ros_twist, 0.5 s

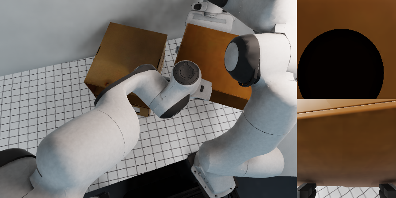R 508 -464 292, -52 31 -79, 65 75 -13, 78. L 300 -250 299, 15 -23 -96, -65 -76 8, 78. Camera 73 -4 998, 33 -14 -93, -38 -93 0

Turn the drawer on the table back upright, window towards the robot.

right_twist: {linear: {x: -0.038, y: 0.005, z: 0.128}, angular: {x: 0.02, y: 0.28, z: -0.55}}
right_gripper: {position: 0.078}
left_twist: {linear: {x: 0.066, y: 0.069, z: 0.125}, angular: {x: -0.17, y: 0.08, z: -0.52}}
left_gripper: {position: 0.078}
